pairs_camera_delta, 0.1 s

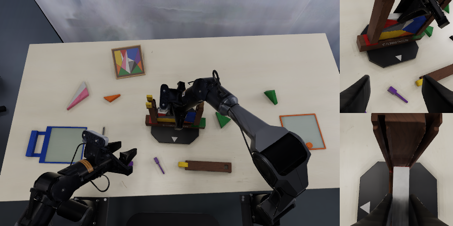R -1 -6 828, -45 29 84, 7 -93 36, 15. L -131 106 698, 54 -28 79, 83 28 -48, 53. Camera 907, -1 -37 -93

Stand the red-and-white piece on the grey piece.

R: position x=+0 y=+1 z=+0 rotation rx=-0.3 ry=+0.1 rz=-0.3 grip=-15 | L: position x=+0 y=+0 z=+0 grip=+1
